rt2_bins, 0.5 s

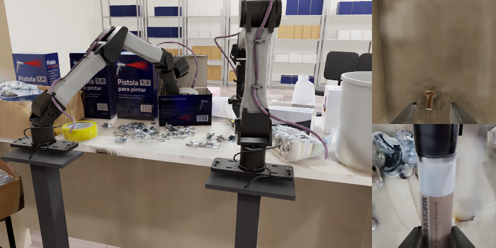R 278 -257 76, -2 -1 -100, 0 -100 1, 18. L 499 35 39, 31 -18 -93, -91 -34 -23, 22. Camera -741 -349 392, 92 26 -30, 27 -96 0

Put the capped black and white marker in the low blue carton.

0 128 128 128 129 128 127 220 127 128 131 127 128 128 194
